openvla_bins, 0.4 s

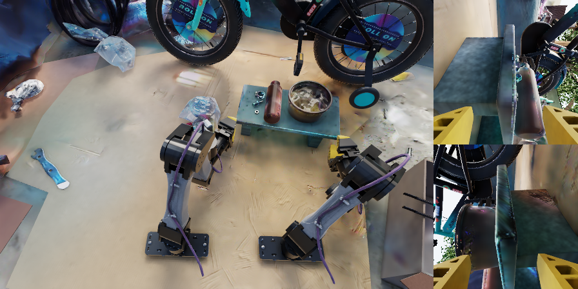R 427 -5 920, -7 -83 55, -1 55 83, 53. L 60 -71 967, 52 -71 47, 0 -55 -83, 57. Camera 890, -1 -52 -85

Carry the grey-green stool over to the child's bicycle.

127 140 107 108 129 127 149 119 140 109 117 122 131 158
